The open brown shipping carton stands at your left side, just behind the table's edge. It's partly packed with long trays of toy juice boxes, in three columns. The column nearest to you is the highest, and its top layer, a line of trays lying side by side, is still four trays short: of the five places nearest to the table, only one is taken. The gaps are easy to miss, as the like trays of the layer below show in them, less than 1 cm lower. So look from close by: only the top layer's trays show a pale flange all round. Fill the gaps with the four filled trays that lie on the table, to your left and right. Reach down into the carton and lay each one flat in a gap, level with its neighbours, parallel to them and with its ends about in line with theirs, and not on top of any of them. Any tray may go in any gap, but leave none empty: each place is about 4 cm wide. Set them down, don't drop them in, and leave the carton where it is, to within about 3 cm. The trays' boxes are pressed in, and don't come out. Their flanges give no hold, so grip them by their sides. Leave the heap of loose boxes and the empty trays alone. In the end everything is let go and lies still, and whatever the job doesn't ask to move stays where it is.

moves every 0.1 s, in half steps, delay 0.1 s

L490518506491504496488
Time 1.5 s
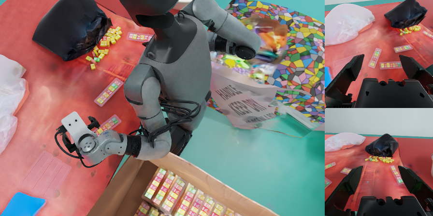C566 R482713424412530536538500593082e562684386 L429720334451558565581501559082e491704313

L482536512481508490488
L472554516470510487481
L471562518464512485487
L471566518463512484491e442488482
L473566517463512484500
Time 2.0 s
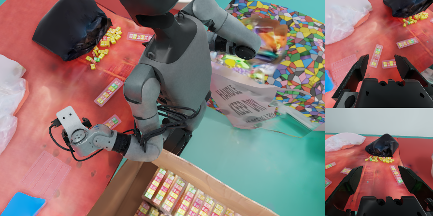C566 R482713424412530536538500593082e562684386 L424728338460571558585505552058e484703311

L477566515463512484500
L478564514462512485500
L480564509459512484500
L482562505459512484500
L485560502462510485500
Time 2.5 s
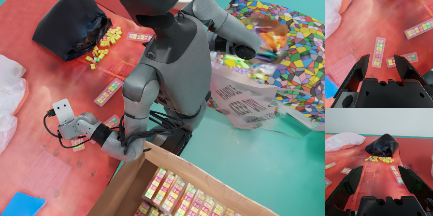C566 R482713424412530536538500593082e562684386 L419741342475588540591507541056e470701310

L489554497465508487500
L493544495472506491500
L493534492476506495500
L492526493481504499500
L492520493484504500500
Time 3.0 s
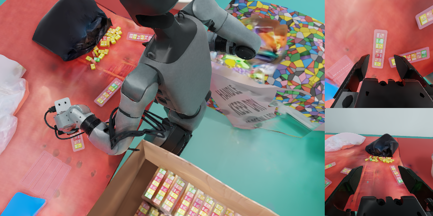C566 R482713424412530536538500593082e562684386 L418751342485596523594507534056e461701315

L490516494487502501500
L491512496489502501500
L489510497490502503500
L490508499492502502500
L491508500492502502500
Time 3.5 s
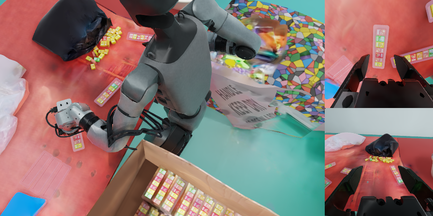C566 R482713424412530536538500593082e562684386 L418754342487598515595508531056e459701317

L491506500492502502500
L491502500
L490498499
L490496499
L488496500
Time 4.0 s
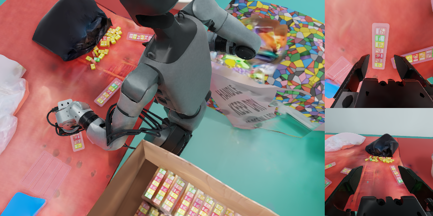C566 R482713424412530536538500593082e562684386 L418756342488599512595508530056e458701318

L489494501
L491496500
L496496500
L496498500
hold
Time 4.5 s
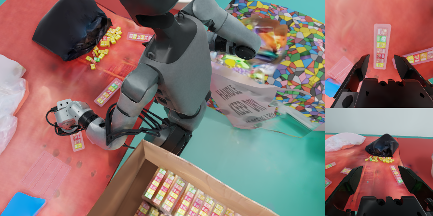C566 R482713424412530536538500593082e562684386 L417756341487598511595509530056e458701319

hold
hold
hold
L497518499495500498500
L496538500487502498500
L497548499482504496500
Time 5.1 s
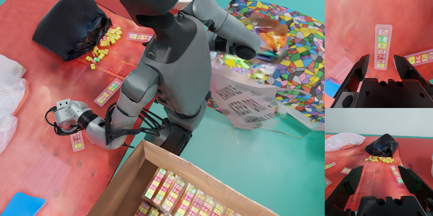C566 R482713424412530536538500593082e562684386 L415757342486598510595510530056e457702320

L503548496479506496500
L503532494485504497500
L506522494492502498500
L505512497497502499491
L504508503500502500491
